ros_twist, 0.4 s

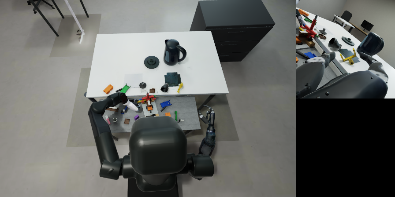R 354 -357 155, 75 66 -3, 58 -64 51, 45, tips -1 95 168, -4 160 182, -10 98 117, -31 99 119, -48 100 120. L 484 119 -11, 64 -62 -45, -66 -13 -74, 30, tips -7 112 158, -6 166 167, 8 110 110, 33 113 109, 41 114 111. Camera 40 24 1092, 40 1 -92, -2 -100 -2

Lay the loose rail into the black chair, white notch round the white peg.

right_twist: {linear: {x: 0.000, y: 0.000, z: 0.000}, angular: {x: 0.00, y: 0.00, z: 0.00}}
right_gripper: {position: 0.050}
right_thumb: {thumb_x: 0.000, thumb_y: 0.000, thumb_z: 0.000}
right_index: {index_x: 0.000, index_y: 0.000, index_z: 0.000}
right_middle: {middle_x: 0.000, middle_y: 0.000, middle_z: 0.000}
right_ring: {ring_x: 0.000, ring_y: 0.000, ring_z: 0.000}
right_little: {little_x: 0.000, little_y: 0.000, little_z: 0.000}
left_twist: {linear: {x: -0.016, y: 0.015, z: 0.012}, angular: {x: 0.00, y: 0.00, z: 0.00}}
left_gripper: {position: 0.036}
left_thumb: {thumb_x: 0.000, thumb_y: 0.000, thumb_z: 0.000}
left_index: {index_x: 0.000, index_y: 0.000, index_z: 0.000}
left_middle: {middle_x: 0.000, middle_y: 0.000, middle_z: 0.000}
left_ring: {ring_x: 0.000, ring_y: 0.000, ring_z: 0.000}
left_little: {little_x: 0.000, little_y: 0.000, little_z: 0.000}
